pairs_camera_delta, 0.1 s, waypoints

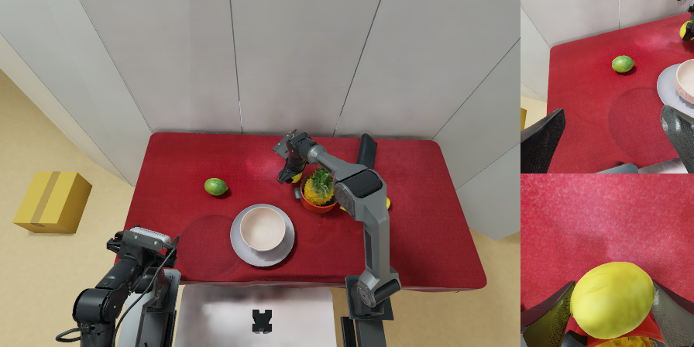R 124 -4 1040, 2 36 93, 69 -68 24, 75. L -267 159 725, 14 -40 91, 97 26 -4, 100. Camera 962, 0 -50 -87

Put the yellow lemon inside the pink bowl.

R: position x=-3 y=-5 z=-6 rotation rx=+0.3 ry=-1.2 rz=+0.6 grip=-41 | L: position x=+0 y=+0 z=+0
